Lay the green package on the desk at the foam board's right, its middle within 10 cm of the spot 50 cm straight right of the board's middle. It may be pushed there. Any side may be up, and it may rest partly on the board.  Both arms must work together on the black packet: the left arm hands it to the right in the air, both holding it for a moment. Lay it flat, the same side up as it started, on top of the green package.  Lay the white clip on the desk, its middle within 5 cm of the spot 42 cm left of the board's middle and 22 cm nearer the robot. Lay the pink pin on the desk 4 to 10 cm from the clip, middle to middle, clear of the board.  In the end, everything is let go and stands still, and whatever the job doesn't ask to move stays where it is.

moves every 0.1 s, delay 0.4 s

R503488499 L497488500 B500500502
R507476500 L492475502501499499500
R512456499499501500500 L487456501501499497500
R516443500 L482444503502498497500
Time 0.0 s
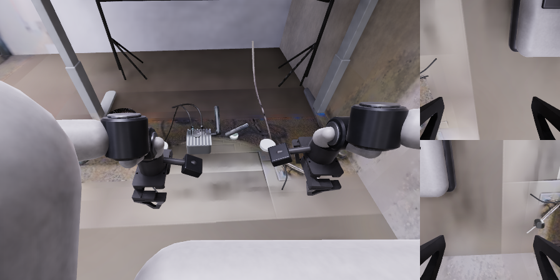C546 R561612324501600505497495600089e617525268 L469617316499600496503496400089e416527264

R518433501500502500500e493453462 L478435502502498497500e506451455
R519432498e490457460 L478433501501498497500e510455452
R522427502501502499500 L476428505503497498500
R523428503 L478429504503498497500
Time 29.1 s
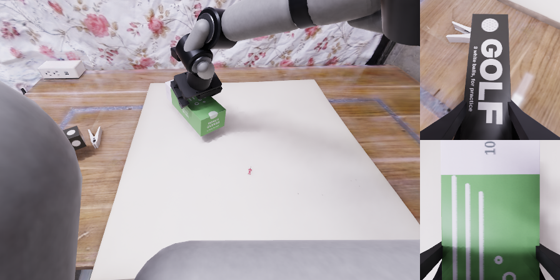C546 R487587370477590537583499555069e547506299 L401591326558570542558500419035e416510243

hold
hold
hold
hold
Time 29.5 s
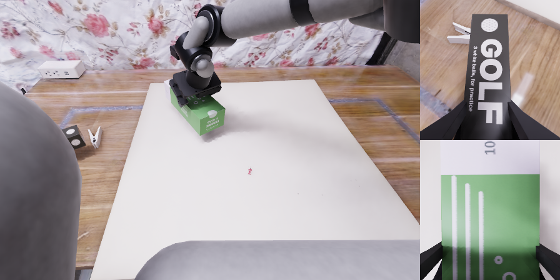C546 R487586370476590537583499555068e548505299 L401590326558570542558500419034e416510242

R513500499 L511497500500502500490
R526500498 L521496500500504500490
R548498499501502500490 L534493501500507501490
R562497500501503499490 L540494500500507501490
R572497500501503499490 L548492500500509500490
R573496500 L551491500500509500490
R574497497 L553490500501509501490
R574496497502502500490e544493477 L554490500501510501490
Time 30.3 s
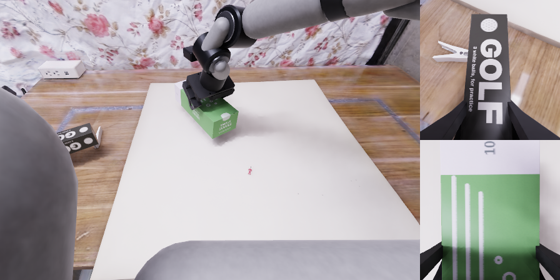C546 R498587367476590535584501555068e557502296 L412588327562570537552500414034e417508240

R573496497502503500490e542495476 L554490500501510501490
R574499496501503500490 L555491501500510501490
R574501494 L557492501500510500490
R573499495500502500490 L558491501501511500490
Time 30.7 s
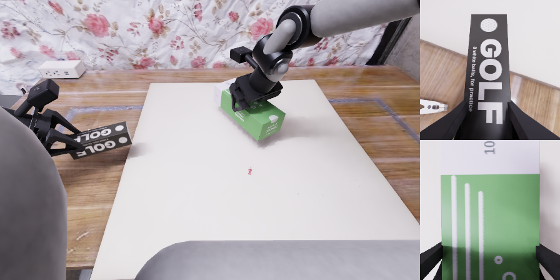C546 R527586365477590536585501553068e573497289 L434584327566569528539499408034e418506237

R572497496 L558491501501511500490
R573497496501502499490e526504477 L557490501501511500490
R577497497502503499490e525506478 L558490502501511501490
R577500495501504500490 L558489503501511501490
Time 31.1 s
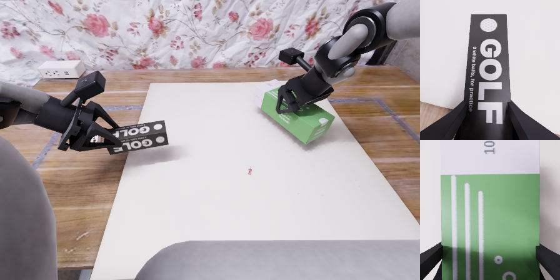C546 R556587363477590536586501551068e588495279 L456580327570570518526499403034e419505237

R576503492500503499490 L559490502501511500490
R575503492 L560490501501511500490
R574502493500502499490 L561490500500511499490
R575503492 L562489500500511499490
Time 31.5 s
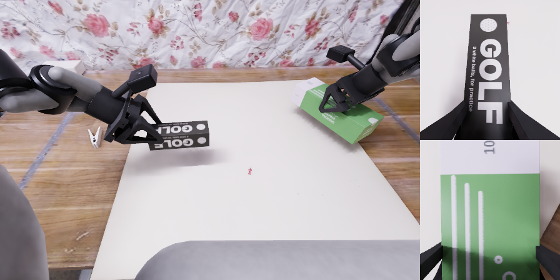C546 R583585362477590538587501550068e597496270 L479577326571570507511499401034e418506244

R575504491499502499490 L560490499500511499490
R575504491e513518506 L559489499501511499490
R569512491499502499490e512522511 L553491500501509500490
R563520489 L548492501500508500490
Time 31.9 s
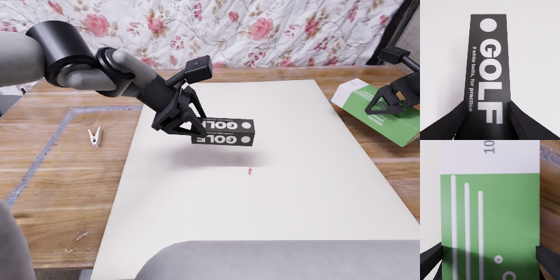C546 R612584360478589539588500548068e601499267 L502574327571570496496499400034e420509258

R537534489497501500490 L538493501500507499490
R511538495 L530494501500505499490
R494531502 L516497500
R497520502 L506499501
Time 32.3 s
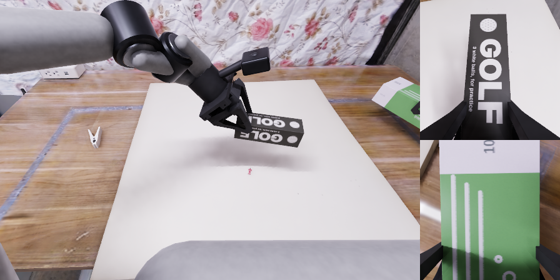C546 R641585359480589541589499545068e605505269 L524570327570570486481499402034e425513274

R499512501
R501507501
R501503502500500499523 L499499502
R501502501500500499523 L499499502
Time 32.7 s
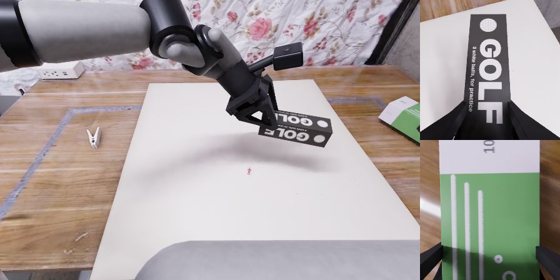C546 R648596356480590539589501545068e607512274 L534569327569570482475500403034e430515282

R502502500500500499515
R502502500
R501502500
hold
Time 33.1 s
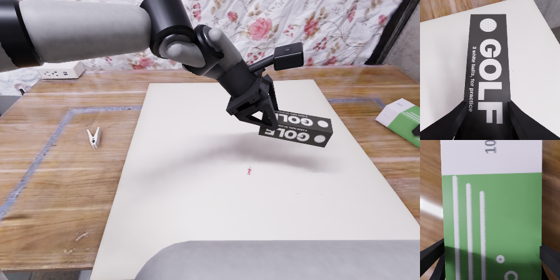C546 R647599357480590538589501545081e607514275 L534569327569570481475500403034e431515282

hold
hold
hold
hold
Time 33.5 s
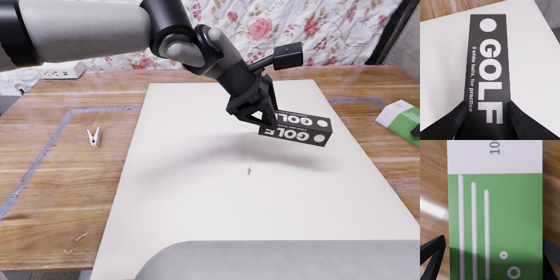C546 R647599357480590539589500545089e607514275 L534568327569570482475499403034e431515282

hold
R501487500
R501474500
R498453499
R496438499
R477445490504492502493
R457459481507486503493
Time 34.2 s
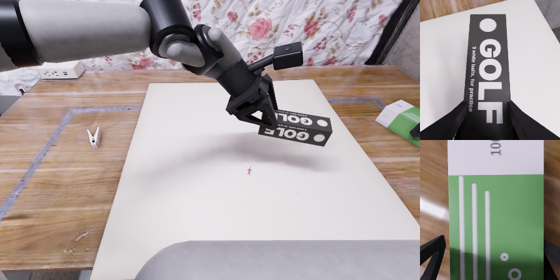C546 R647598357480590539589500545089e607513274 L534568327569570482475499403034e431515282

R443476472507482505486
R443481472508482505487
R442482472509482506492
R441483473509482506500e506500451
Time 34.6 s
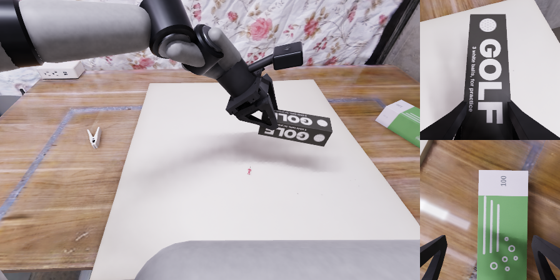C546 R640578355476588541586500551084e606503265 L534568327569570482475499403034e431515282

R441485471508482506500e506505455
R441486470507482507500
R440487469505481508500
R439486471505480508500
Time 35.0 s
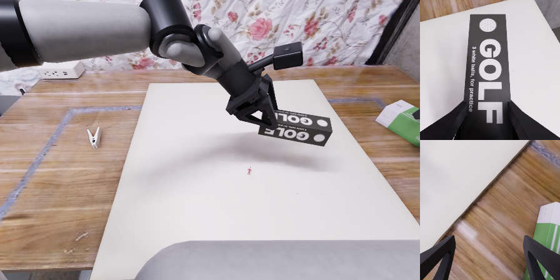C546 R618573345459582540572502569069e608498247 L534568327569570482475499403034e431515282

R438486471505480508500
R438487470505481509500
R439495479503485507500
R439502489502489505500
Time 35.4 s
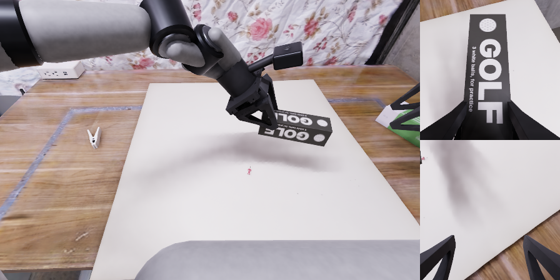C546 R590568332439572533549501587069e609500232 L534568327569570482475499403034e431515282

R449507499501493502500
R458510503499497501500
R470511505e504499520
R474509502e505501517
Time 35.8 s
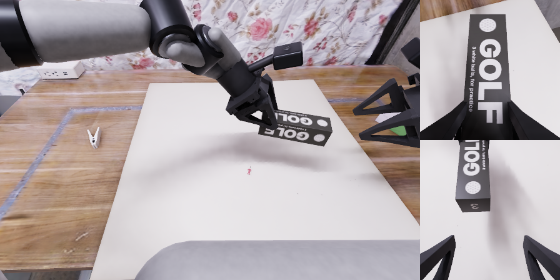C546 R566565323425563522528500596069e609501227 L534568327569570482475499403034e431515282

R487508498499499500493
R498506497499500499493
R501502498500499499486
R500501498500499499486
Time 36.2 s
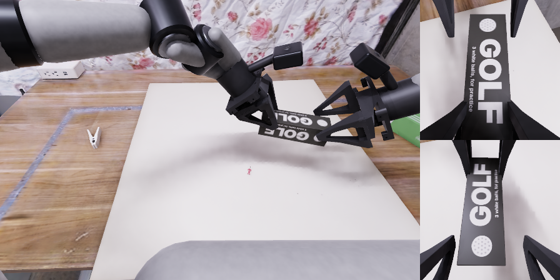C546 R552567324423561520525499597069e609500235 L534568327569570482475499403034e431515282

R500501498499499499486
R500501498499499499486
R500501498500499499486
R500500499500500499486
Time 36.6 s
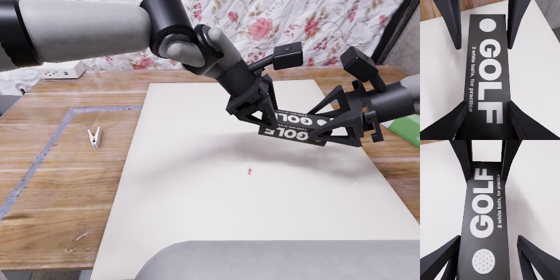C546 R548568325423560520524500597056e610500237 L534568327569570482475499403034e431515282

R501500499500500499486
R500500499500500499493
R500500499500500500493
R500500499500500500493
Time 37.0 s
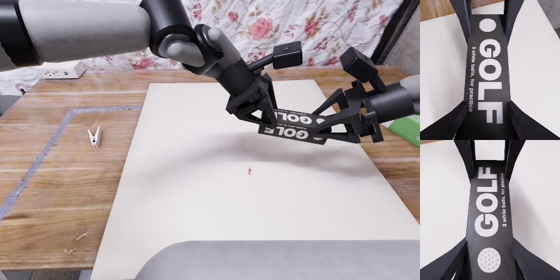C546 R548569324423561519524500597037e610500237 L534568328570570483476500403034e431515282

hold
hold
hold
L500500500500500500534
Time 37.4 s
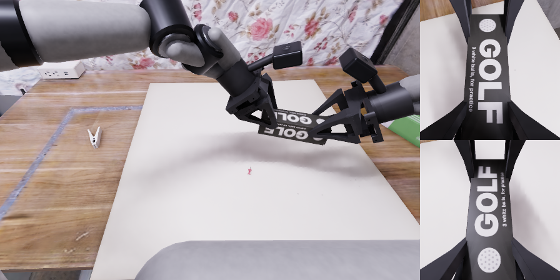C546 R548569324423561519524500597037e610500237 L534568328570570483476500403034e431515282

L500500500500500500534
R499497501 L500500500500500500524
R499496502 L500500500500500500505
R499497501
R500498501
hold
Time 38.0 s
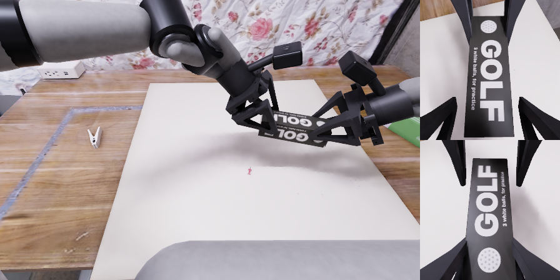C546 R549570324424562518524500597037e610500237 L534568328569570482476500403064e431515282

L492491503
L484483505
R512500502500503500490 L470472509501501501493
R524501504500506500490 L459467511501502502493
R543503507500512500490 L445484514504507507486
R557505508500516500490 L436504513505512511488
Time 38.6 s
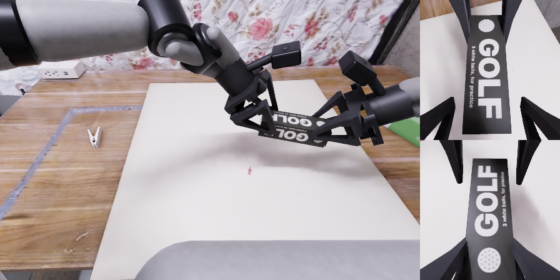C546 R549570324424562518524500597037e610500237 L533568327569570481475499403066e430514282

R566506508500518500490 L434515511505514513493
R568505509500518500490 L434516511505514513500
R569506508499519500490 L435515511507515512500
R568507507499519501490 L435514511508515511500
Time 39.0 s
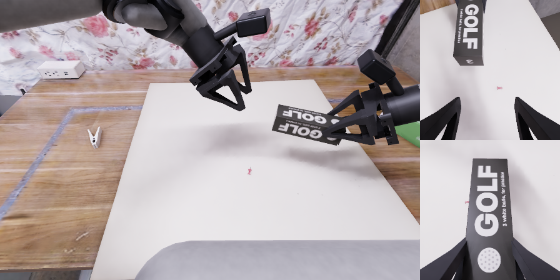C546 R556570325425561525531500595037e610501233 L518558330565573479468501405054e426509273

R567507508500519501490 L434516510508515511500
R568508508500519500490 L434516510508515511500
R568506509500519500490 L434516510508515511500
R568505509500519500490 L435516510509515510500
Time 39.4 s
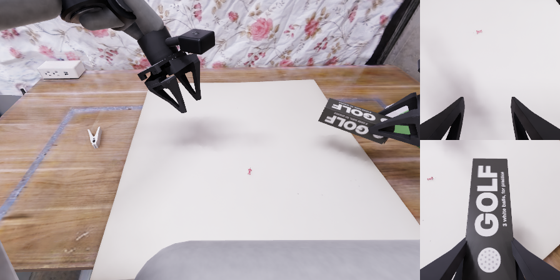C546 R583572330434562543554499584037e611503227 L491564334545585473448501415047e423510269

R564507509500518500490 L435516509510515509500
R557507509500516500490 L434517509510515509500e499501500
R542506507499512500490 L434517509511514508500e500501502
R531504505499508500490 L437514510512514507500
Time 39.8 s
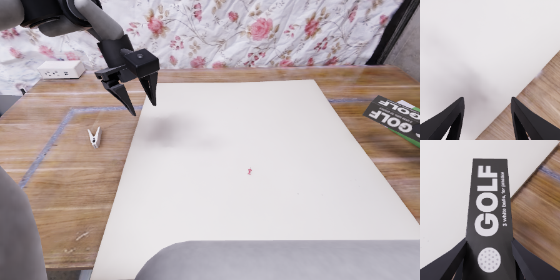C546 R614575334450562561577500564037e611504229 L462571339523595478427502432047e420513267

R514502504500504500490 L451519510510513505500
R504501502 L458530506507510504500
L478535500503506501500
L493534497
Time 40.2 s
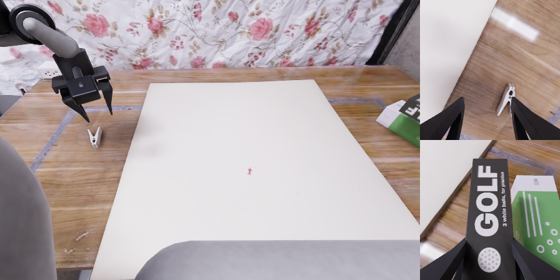C546 R636577337463562570588500547037e612504235 L434578342506599490413500450047e419515267

L500516499
L500503501
L500497502
L500498502
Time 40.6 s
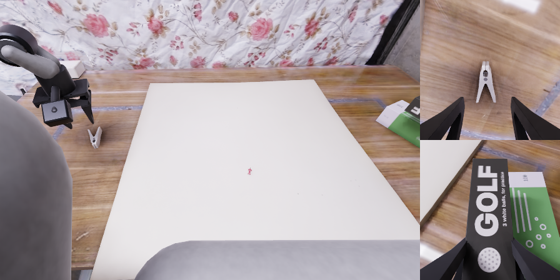C546 R638577338465562570590500544037e613504236 L421589344501600499408500461047e417521269

L500498501
L500498501
L500498501
hold
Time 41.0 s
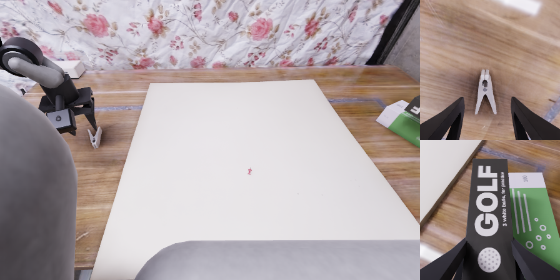C546 R638577338465562571590500544037e613504236 L421592344502600498408501462047e417523269

hold
R509501505 L501509501
R517502510 L502519502
R528505517499498500490 L503526499
R532507522 L502528497
R525514518 L503521499
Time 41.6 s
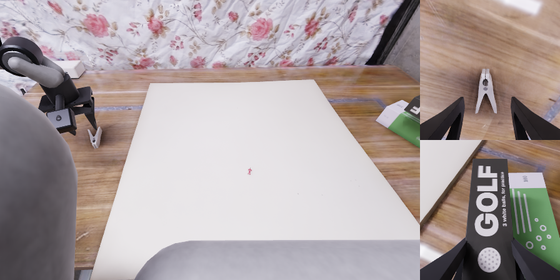C546 R639577338465562571590500544037e613505238 L421592345501600499408501461047e417523269

R513521510 L502516500
R505520503 L503511499
R502516499 L502508499
R501507500 L502504499
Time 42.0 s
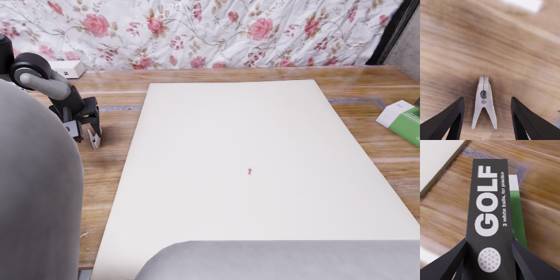C546 R651578346465561571589499545037e614508249 L420600345501600500408501461047e416527269

R502503501 L501502500
R501501500500499500540 L502501500500500500493
R501499500500499500540 L502501500500500500493
R501498500500500500528 L501501499499500500486
